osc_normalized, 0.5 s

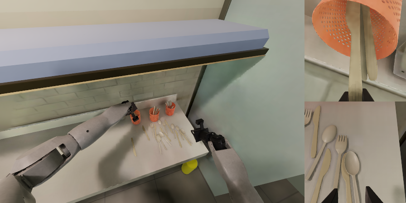R 563 -240 160, 72 24 -65, 32 -95 1, 25. L 755 232 174, 60 3 -80, -45 84 -30, 12. Base. Camera 157 61 849, 72 0 -70, 0 -100 0

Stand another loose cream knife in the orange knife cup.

[0.000, 0.000, 0.000, 0.000, 0.000, 0.000, 0.44, -0.007, -0.014, -0.058, 0.000, 0.004, 0.000, 0.41, 0.000, 0.000, 0.000]
